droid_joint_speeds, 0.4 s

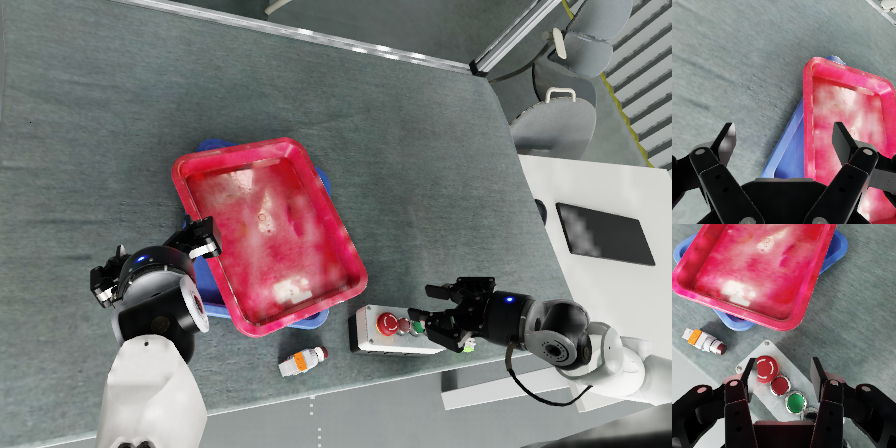R joints -25 -11 68 -119 75 40 79, 287 18 150, 44 35 -83, 62 -78 -1, 55. L joints 3 45 -7 -100 -10 24 -35, 393 410 145, 71 -11 -69, 29 -85 44, 87. Camera 127 503 748, 39 -47 -79, -17 -88 44

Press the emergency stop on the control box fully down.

[0.05, -0.42, -0.24, -0.36, -0.23, -0.12, -0.22, 0.00, 0.00, 0.00, 0.00, 0.00, 0.00, 0.00, 0.00, 0.00]
